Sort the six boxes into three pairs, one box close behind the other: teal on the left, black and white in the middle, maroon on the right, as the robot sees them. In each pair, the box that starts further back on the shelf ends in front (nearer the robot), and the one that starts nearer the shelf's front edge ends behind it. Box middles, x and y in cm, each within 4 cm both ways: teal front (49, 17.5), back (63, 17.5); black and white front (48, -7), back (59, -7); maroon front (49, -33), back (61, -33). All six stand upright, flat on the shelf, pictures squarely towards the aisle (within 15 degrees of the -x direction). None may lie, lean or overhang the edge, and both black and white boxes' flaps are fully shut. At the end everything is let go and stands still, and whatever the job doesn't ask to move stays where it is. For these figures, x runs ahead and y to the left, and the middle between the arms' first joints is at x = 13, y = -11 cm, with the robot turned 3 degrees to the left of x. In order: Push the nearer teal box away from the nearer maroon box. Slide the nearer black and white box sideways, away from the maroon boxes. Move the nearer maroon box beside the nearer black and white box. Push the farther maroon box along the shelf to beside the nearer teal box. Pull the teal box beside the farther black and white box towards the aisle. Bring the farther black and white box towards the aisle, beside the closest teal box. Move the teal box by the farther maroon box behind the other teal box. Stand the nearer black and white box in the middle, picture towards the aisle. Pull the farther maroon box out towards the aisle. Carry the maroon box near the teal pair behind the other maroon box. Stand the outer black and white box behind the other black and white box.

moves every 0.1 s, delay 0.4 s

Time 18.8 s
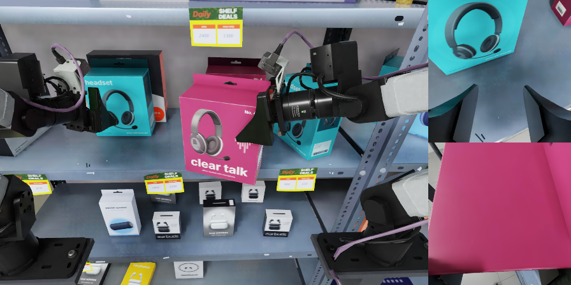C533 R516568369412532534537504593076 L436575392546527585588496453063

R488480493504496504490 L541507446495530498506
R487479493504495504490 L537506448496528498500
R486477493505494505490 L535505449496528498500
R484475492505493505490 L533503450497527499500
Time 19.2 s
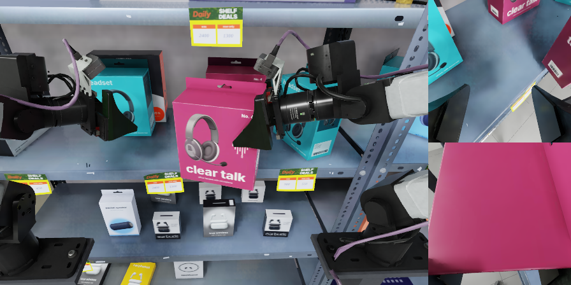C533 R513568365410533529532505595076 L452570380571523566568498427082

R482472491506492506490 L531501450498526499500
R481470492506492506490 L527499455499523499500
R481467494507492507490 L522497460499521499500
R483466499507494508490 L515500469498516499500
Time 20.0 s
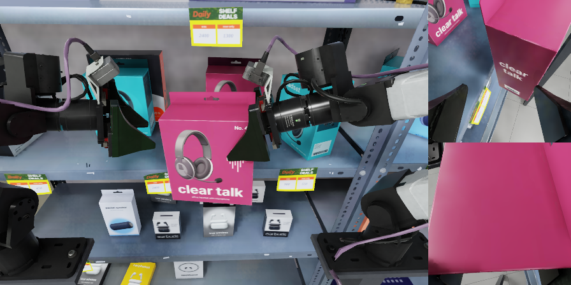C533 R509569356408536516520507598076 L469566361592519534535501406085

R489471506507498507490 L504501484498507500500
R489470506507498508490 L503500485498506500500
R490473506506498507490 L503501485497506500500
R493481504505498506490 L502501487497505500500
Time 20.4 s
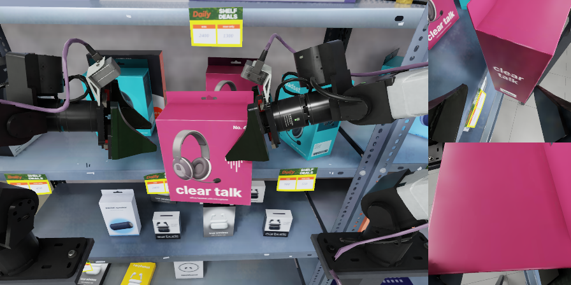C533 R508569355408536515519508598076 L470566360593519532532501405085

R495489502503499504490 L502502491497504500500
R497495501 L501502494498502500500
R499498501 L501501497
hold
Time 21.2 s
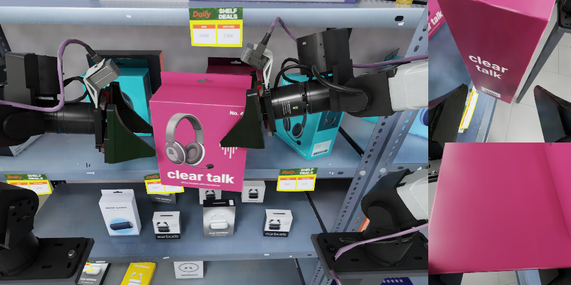C533 R505561357406529516517503598076 L471566356595519526526499404085

L508493514504510499500
L510492517505513499500
L509492517507514499500
L506491513508513498500
L505490511509513498500
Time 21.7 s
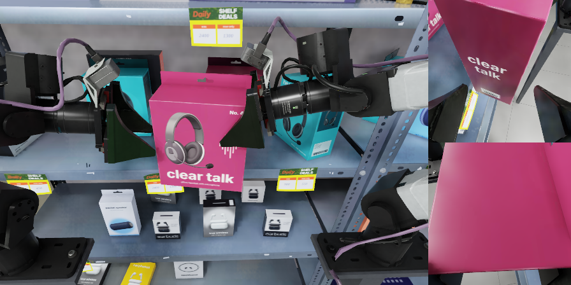C533 R505561357406529516517503598076 L472565357596519522523498403085

L504495506506513498500
R501503499 L502499506504511499500
R500503498 L501500505503509499500
R500503498 L501500505502508500500
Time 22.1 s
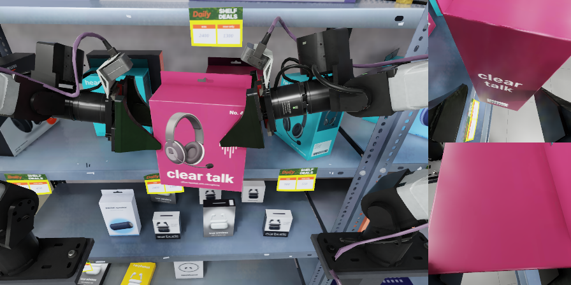C533 R505561357405528516517502598076 L475565361598519509509499400085

R500503497 L501500505502508500500
R500503497 L501501505502507500500
R500503496 L503501504502508500500
R500503496 L504501502502508500500
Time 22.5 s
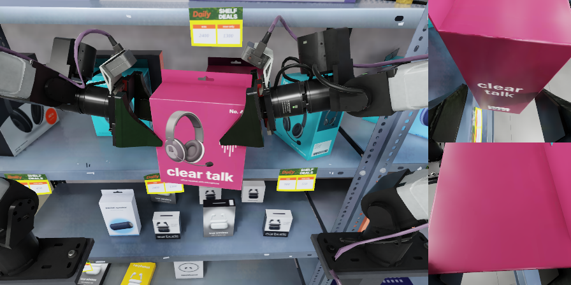C533 R505561357406528517518502598076 L477564362598518498497501400085

R500503495 L507502501501507500500
R500503495498497499490 L508502500502506500500
R500503494498497499490 L509502499502504500500
R500502495499497500490 L509502499
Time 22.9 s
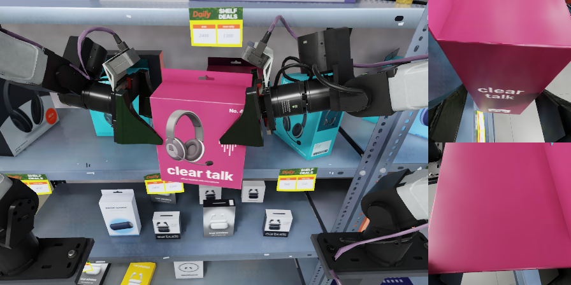C533 R506561358406528519520501598076 L478564363598518490490501401086

R500501496 L508501500501499500500
R500501498 L509501502
L509503502502496500500
L510503502502495500500
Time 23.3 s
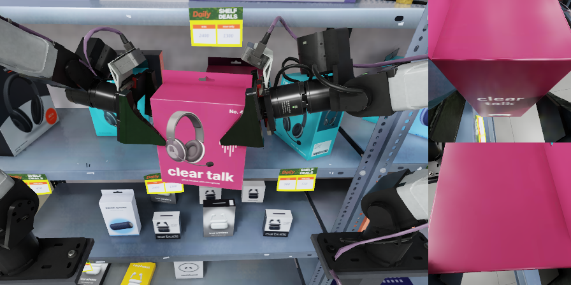C533 R506561357406529517519503598076 L480564361597519484484501401086

L511503503502494500500
L512502504503493500500
R500501503 L512502505503493500500
R501501503 L512502505503492500500
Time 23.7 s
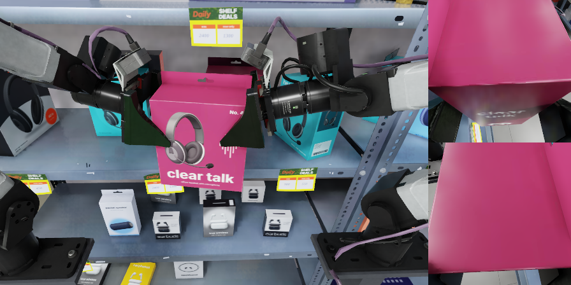C533 R505561356405529515517503599076 L484564359597517482482500402086

R501501504 L508502506503492500500
R501501504 L504502507502493500500
R501501504 L500503508501494501500
R501501504 L499504507501495501500
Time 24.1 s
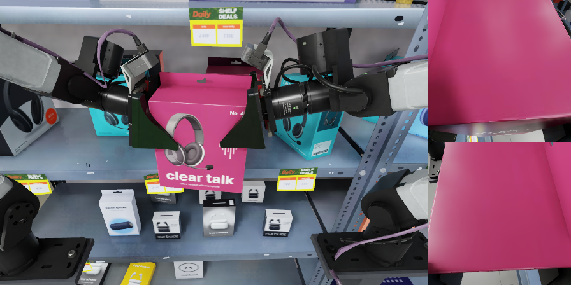C533 R505561356405529513515504599076 L488564358597517484483500401086

R501501504 L499504507502495501500
R501501504 L499504506502495501500
R501501503 L498504505502496500500
L499503503
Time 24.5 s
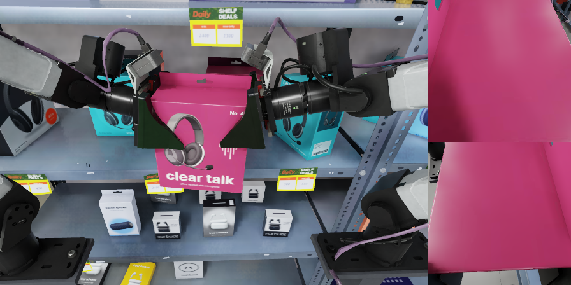C533 R505561356405529513515504599076 L489563358597517486485501401086

L499502502
R499498501
R499497501
R499497501
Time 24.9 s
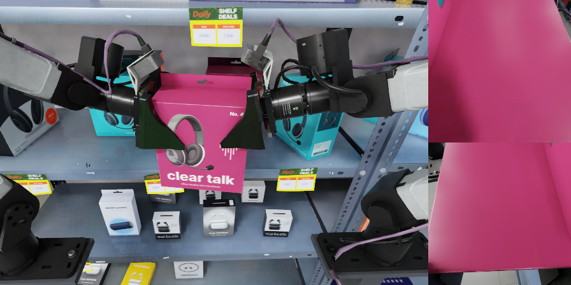C533 R506562356406529515517503599076 L489564359598518489489502401086

R499497501
R499498500
R499498500
R499498501
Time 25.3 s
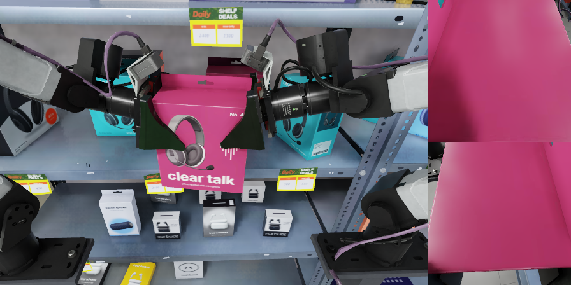C533 R506562356406529515517503598076 L489564359598518490489503401086

R500498500 L500500500499500500460
L500500500499500500460
L500500500500500500460
L500500500500501500460
L500500500500500500460
L500500500500500500460
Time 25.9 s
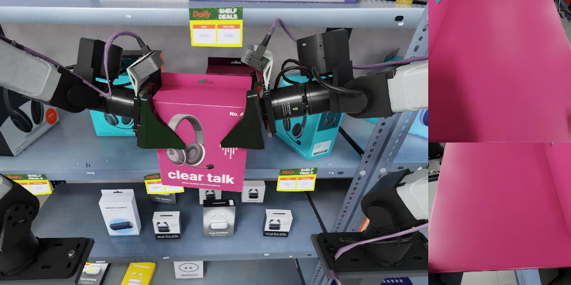C533 R506562357406529516517502598076 L489564359598518490489502401077

hold
hold
R500499499499500500514
R500499499499500500513
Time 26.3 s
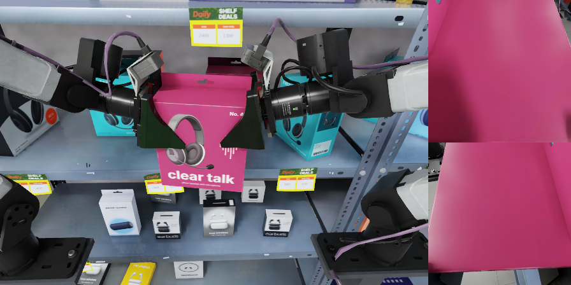C533 R506562357406529516517502599076 L489564359598518490489502401076

R500499499499500500511
R501503499 L500498499
R502507499498501497500 L501497498
R502507500498501497500 L501497498
R502507500498501497500 L501498499
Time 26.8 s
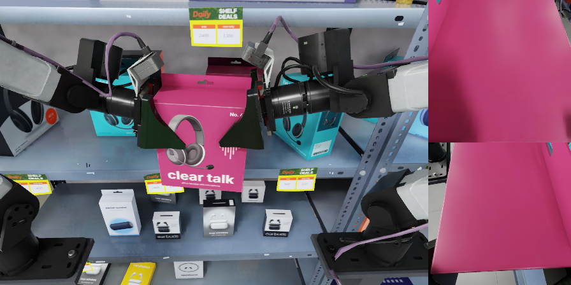C533 R505560357405526516516501599087 L489565359598519491491502400076

R506509495497497496500 L500497499
R510511490496494495500 L500498499
R517512489496494495500 L501498499
R522512488496495496500 L501498500
R527512489495498496500 L501498500
R529514490495500496500 L500498501
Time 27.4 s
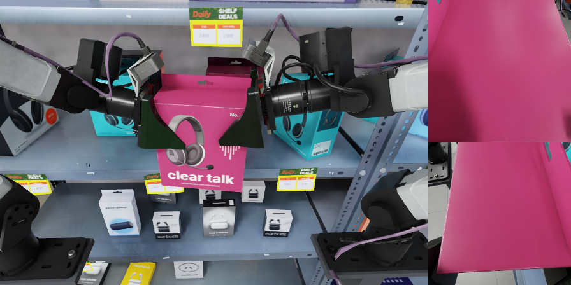C533 R505560356405527514515502599087 L489565359598519491490501400075

R533514493495506496500 L500498501
R536515496496511497500 L500498501
R532513501499514498500 L496498503500498500490
R527515504500515498500 L492498505500495500490
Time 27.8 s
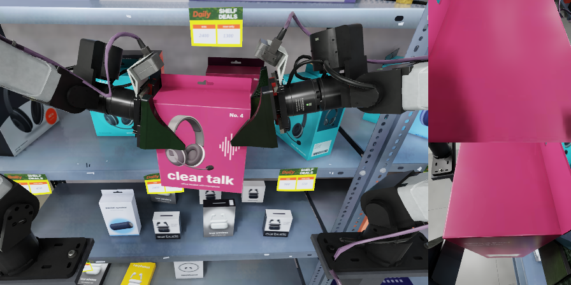C533 R512559355405527514515503599087 L489565359598518490490501401075

R516522512496513496500 L479498511500489500490
R510529521493513494500 L468498514500483500490
R507533529491515494491 L459501516499478500490
R506531534493516494491 L457504515497475501490
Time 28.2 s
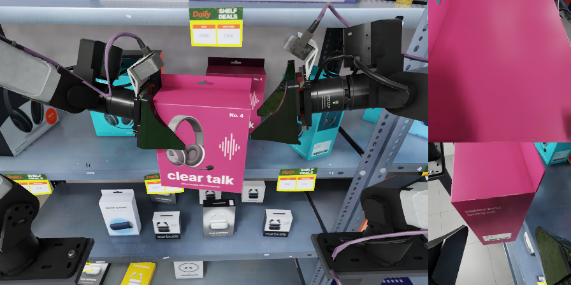C533 R521554356406522527527497596087 L488565359598518491491501400075

R506527540496519496484 L451508518495470501490
R506523545499520496490 L445510521493466501490
R507525550500523496480 L432511525493458500490
R507526553500524496486 L423511527494453500490
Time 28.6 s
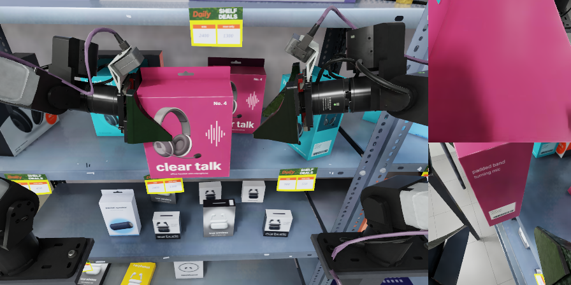C533 R523559361411528535536501593078 L477562365598516511510506401075

R508526553501525497478 L415511526495449499490
R509524553502526498486 L412510524496448498490
R511522552504526499478 L410509520497448498490
R512518552506527500486 L408506517498449498490
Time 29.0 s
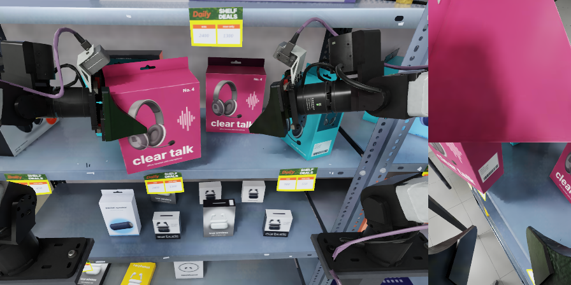C533 R523565374419534549552502585055 L456563373586516549549507413075

R514516551508528501477 L405500513501450498490
R516515551508529502485 L402495511503450499490
R518514550509530503477 L407491512505455500490
R519514550510531504486 L412483516508460502490
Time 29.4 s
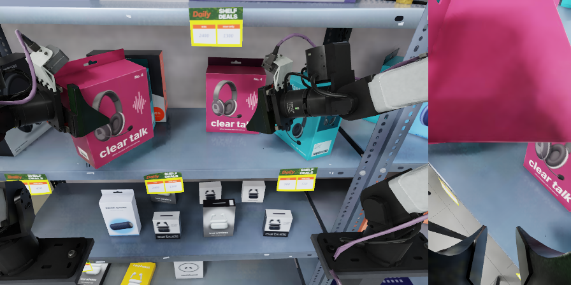C533 R524574389433538563569502572028 L428563380548515586586508450075

R519510548512531505495 L428480529509471503490
R519505547514531507500 L440473540510479505490
R517503545514529507500 L457473557511490506490
R516505543513528507500 L469476569512496506490
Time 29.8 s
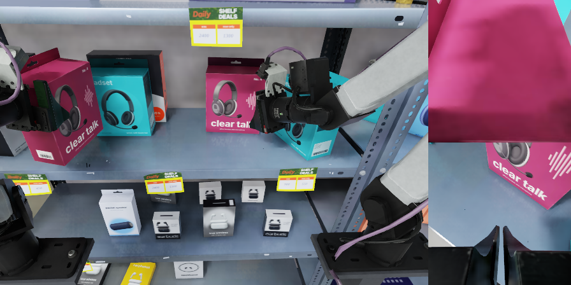C533 R527583402451537579585499553000 L402565383506517598600505493075

R514507533511523505500 L480482566513500507490
R512510524508518504500 L485489556512500506490
R511504514506512503500 L487494534510498505490
R509499508505509502500 L490503518506496503490
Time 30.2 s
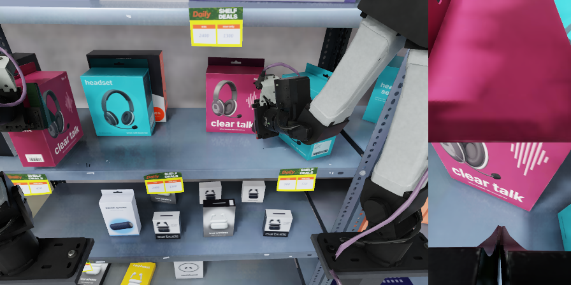C533 R530591414471532590595498531000 L390573395497525597600500504075

R508496504504507502500 L491505507504495502490
R507498503503506501500 L493506503502495501490
R507500502502505500500 L494506501501496501490
R506501501502504500500 L495505500501496501490
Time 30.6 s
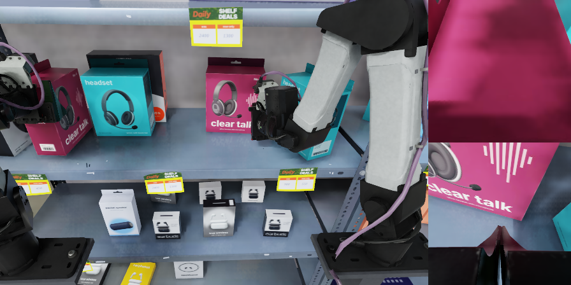C533 R531594419480527594598499521000 L388576407500521598600501499075

R505503501501503500500 L495505500500496501514
R504504499 L495505499500496501513
R503503499 L495505499500496501511
R502502498 L496506499499496500500
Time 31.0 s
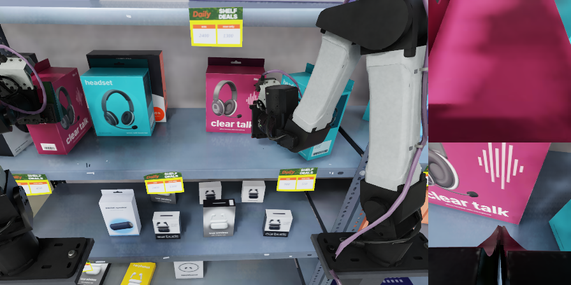C533 R532592420483524596598499518000 L388576408500520598600501500075

R501503498 L497509498498496500500
R501503498 L498510497498497499500
R501504498 L499508497498498499500
R501504498 L499505498
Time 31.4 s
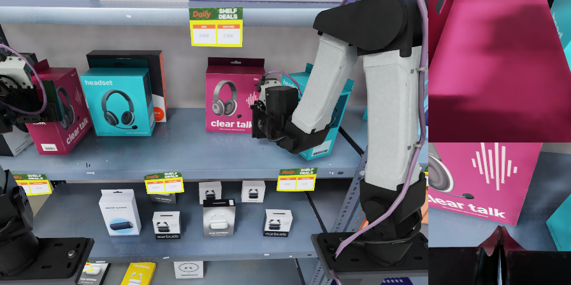C533 R533592420485523596599499516000 L387575409499517598600503501086

R501503498
R501503498
R501503498
R501503498
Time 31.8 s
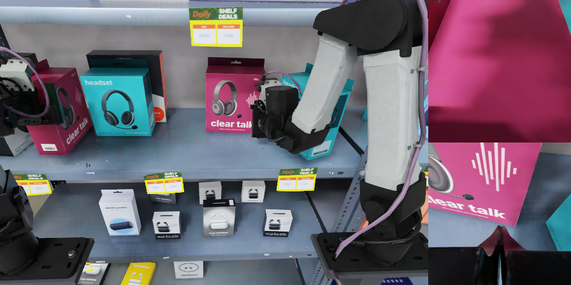C533 R533592420485523596599499516000 L387577409497519598600503503086

R501502498
hold
hold
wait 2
R500499504
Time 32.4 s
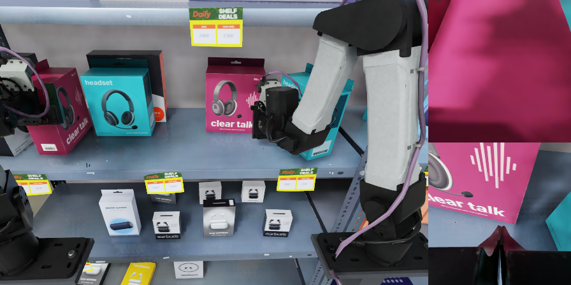C533 R533593420485524596599499516000 L386577409497519598600503503086

R500499508
R501498515
R500497522
R501496527
R500496527
R501499526
R501501526
R501501521
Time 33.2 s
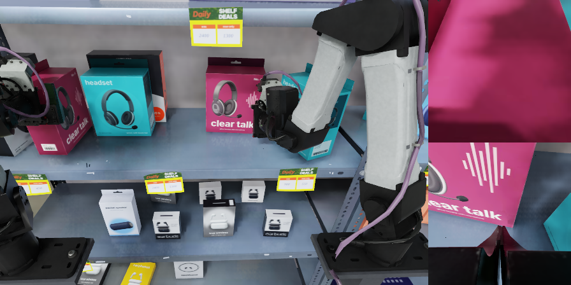C533 R534593424486523596599500514000 L386577409497519598600503503086

R500500517
R498499511
R498498509
R498498508
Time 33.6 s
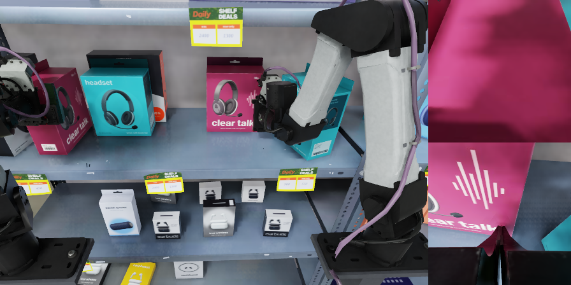C533 R535593431486524596599501514000 L386577409497519598600503503086

R498498508
R499497508
R499497507
R499498506
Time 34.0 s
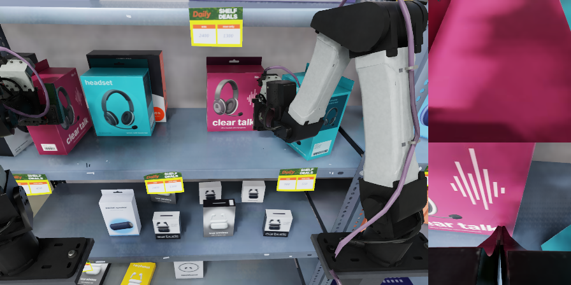C533 R535593431485524596599501515000 L386577409497519598600503503086

R499499504
R499499502
hold
hold
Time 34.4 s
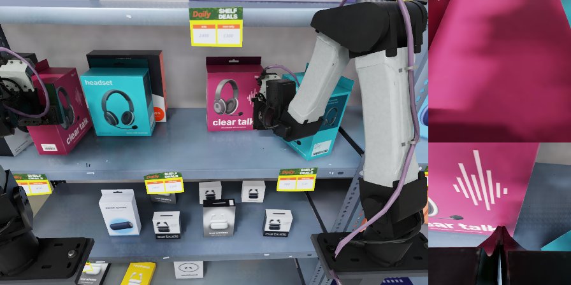C533 R535593433485524596599500515000 L387577408497519598600503503086

hold
L503500496500502500500
L507500493500505500500
L509500487500506500500
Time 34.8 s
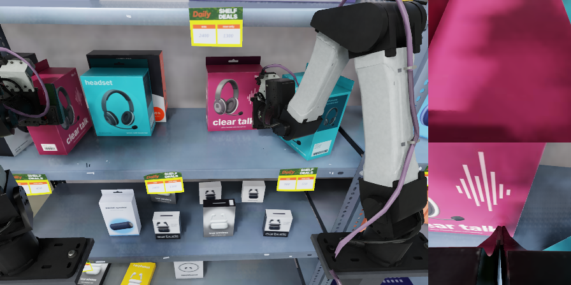C533 R535593433485524596599499516000 L387578408496520598600502503086

L508497483501507500500
R501500500 L508494479502507501500
L509494477502508501500
R502499495499501499500 L511496473501508501500
R503498490 L511497470500507500500
R505493486499503499500 L512503467498507499500
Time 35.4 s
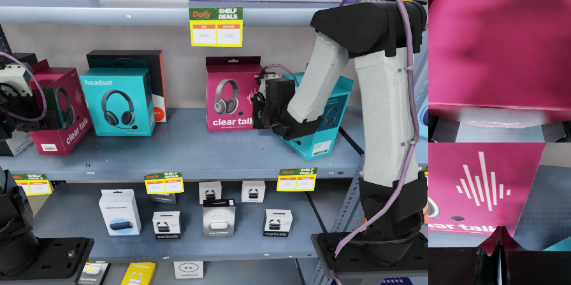C533 R535593433485524596599499516000 L387579403497522598600501503086

R507486484499505499500 L513509467495507498500
R499487481499506497500 L518512470491511497500
R489491481499507496500 L524512475488514496500
R473499478498507494500 L529503476488517497500
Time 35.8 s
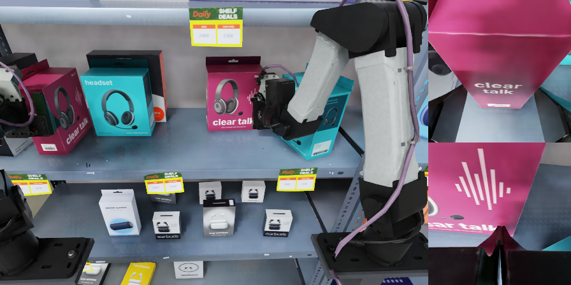C533 R535594433485526595599499516000 L387579394498522598600501502086

R466503478497507492500 L530494476488518497500
R462498484499509493500 L529483474490518498500
R462496490501511493500 L531480471490518498500
R464501492501513493500 L537481465489517496500
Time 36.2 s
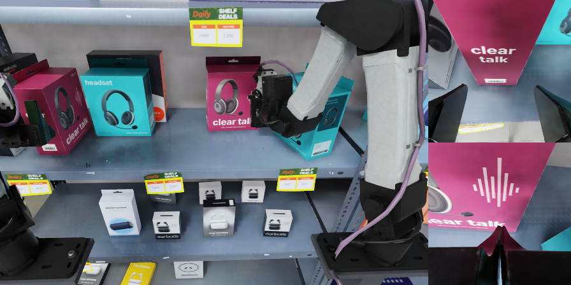C533 R530591428488527595599495514000 L391582385504532595600498497086

R467508491500515492500 L541480461488517495500
R467509491501515492500 L543476458489516494500
R466506492502516493500 L544473457490514494500
R467504496504516495500 L543470458493512495500
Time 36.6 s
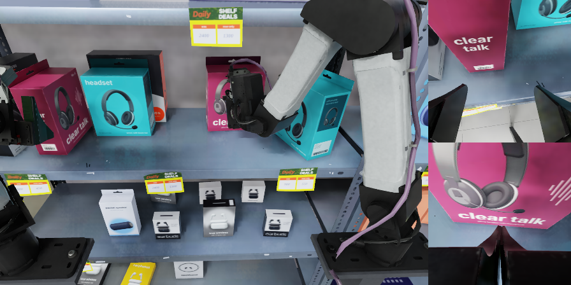C533 R513588425491525596599489512000 L395576377513541590599500486086

R469503501504516497500 L541467461495510496500
R479504505504515498500 L534470469498507497500
R489506507503514499500 L530473476500506497500
R499507504502512499500 L525480484501505496500
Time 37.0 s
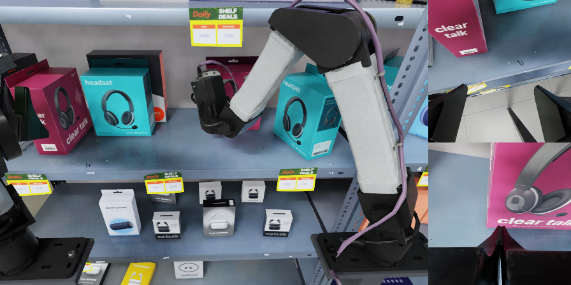C533 R496588425500522598599484503000 L402568366519550584597500478086

R503508501501509498500 L520483491502505496500
R505508496500507498500 L516486497504505496500
R504508495499505498500 L513487500505504497500
R504508494499504498500 L511487501505504497500
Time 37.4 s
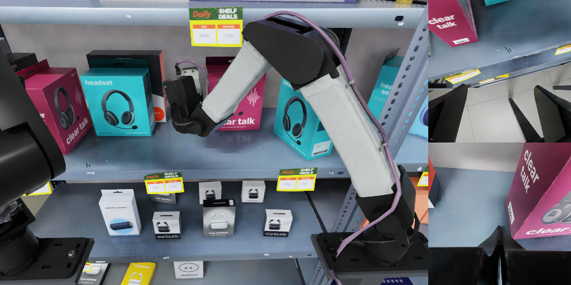C533 R488587429509516598599486493000 L407560358519554582597502476086

R503508494499504498500 L511486502505503497500
R503508494499503498500 L510486503506503497500
R503508494499503498500 L508488503505503498500
R502508495499502498500 L506492502504502498500
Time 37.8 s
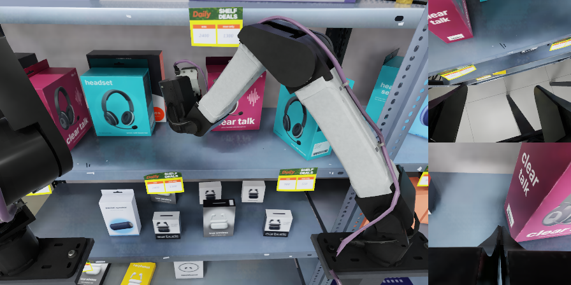C533 R488587429512516598599486490000 L409560356520555581597502475086

R501506496 L504495501502501499500
R501503498 L502498501
hold
hold
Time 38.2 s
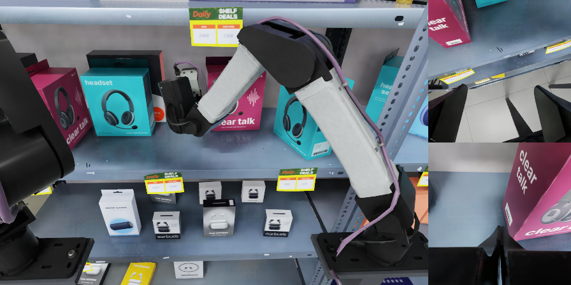C533 R489588429514516598598485488000 L411557357523552582596501473086

hold
hold
R500500505
R500500510
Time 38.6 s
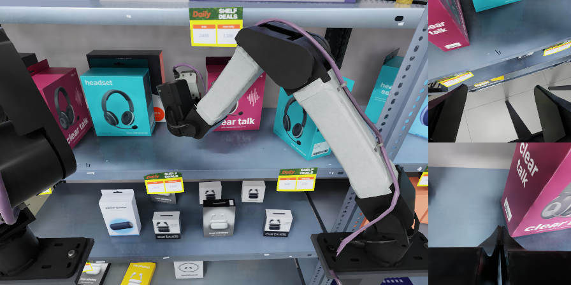C533 R489589428515516597598484487000 L411557357523551583596501473086

R501499521
R503500530
R509500533
R514502531
R517502521499498498500
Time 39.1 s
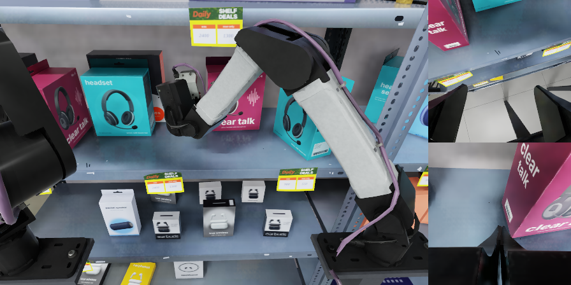C533 R488588429515516598598485487000 L411557357523551583596500473086

R516502513499496498500
R521501507499496499500
R528500503500496499500
R538496502
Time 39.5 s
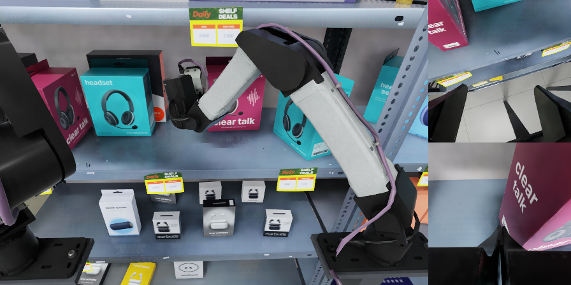C533 R493589438518516597598486484000 L411557357523551583596500473086

R545485505
R546475508504500502500
R544472508505500503500
R541473507505499504500
